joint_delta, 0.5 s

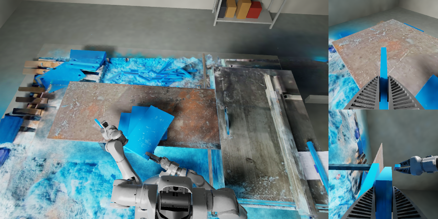R joints -63 -34 -42 -106 -80 17 -12, 333 172 98, 44 89 -10, 5 9 99, 36. L joints 45 -9 -28 -133 -41 79 63, 492 510 163, 49 56 -67, 76 -65 0, 16. Camera -118 47 1459, 53 2 -85, 6 -100 1

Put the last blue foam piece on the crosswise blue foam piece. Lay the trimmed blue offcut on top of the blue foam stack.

R570546465569495548498489 L500500500500500500500486
